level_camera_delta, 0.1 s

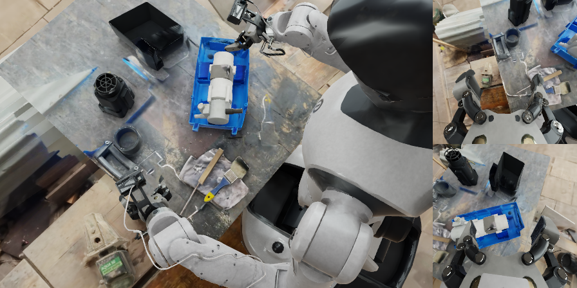R 40 1022 680, -77 56 30, 34 -3 94, 120. L -211 1034 185, -46 65 61, 83 7 55, 107. Camera 1278, -1 96 29, 100 1 0

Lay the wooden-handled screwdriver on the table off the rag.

L534526518487524498484
